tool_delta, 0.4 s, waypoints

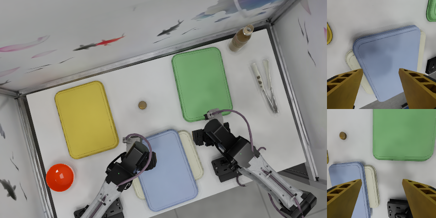R 172 1087 -2, -28 92 28, 95 22 23, 83. L -85 1120 -113, 25 96 13, 96 -26 12, 72. Camera 1212, 0 100 7, 100 0 0

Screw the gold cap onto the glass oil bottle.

R627616494478549501501 L600506515507512530501
